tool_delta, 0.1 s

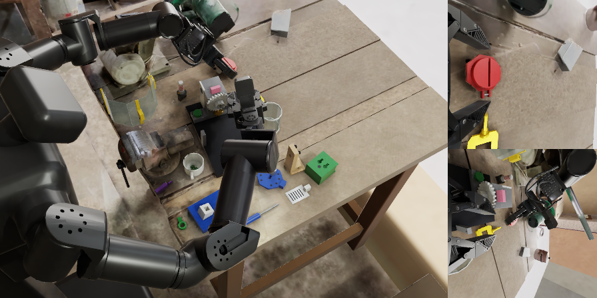R 59 1073 894, -8 45 89, 98 -13 15, 45. L 21 1203 1122, 47 83 30, 54 0 -84, 103. Camera 1211, 0 84 55, 100 0 0

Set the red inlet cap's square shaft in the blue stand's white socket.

R500500500500500500501 L500503501500501500460
